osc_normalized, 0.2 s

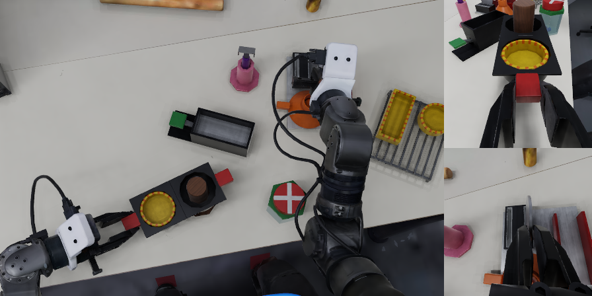R 425 -202 65, 77 -8 -63, -22 -96 -15, 3. L 228 156 73, 24 -91 -34, -97 -25 0, 22. Camera 77 36 958, 26 -5 -96, -20 -98 0

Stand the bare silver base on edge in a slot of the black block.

[0.006, 0.024, -0.027, -0.109, 0.023, -0.008, 1.00, 0.000, 0.000, 0.000, 0.000, 0.000, 0.000, 0.82]
